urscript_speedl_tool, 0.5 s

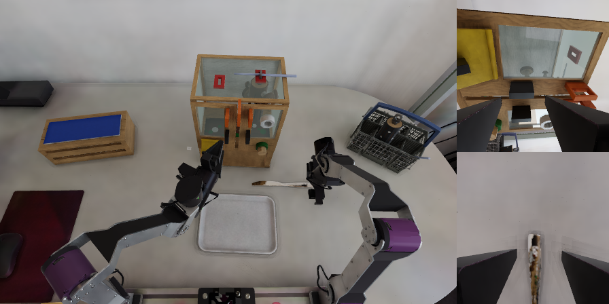R 302 818 362, 1 98 19, -4 19 -98, 55. L -17 610 385, 39 -1 92, -1 -100 -1, 56. Camera 848, 1 85 52, 100 -1 0

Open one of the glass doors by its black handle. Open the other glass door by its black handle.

speedl(in_tool([-0.056, -0.020, -0.073, 0.37, -0.08, -0.06]), a=5) # right
rq_move(90) # right
speedl(in_tool([-0.001, -0.003, 0.049, 0.00, 0.00, 0.00]), a=5) # left
rq_move(92) # left
